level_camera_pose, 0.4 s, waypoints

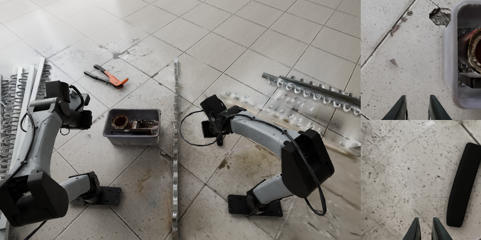R 140 737 439, -5 92 38, 99 -1 17, 13. L -362 663 429, 0 91 41, 100 0 0, 22. Camera 828, 1 83 56, 100 -1 0
R535684360495592538599499517013 L409666357500591541600500500022

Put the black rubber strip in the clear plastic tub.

R548686360505591541599500487013 L409666357500591541600500500021
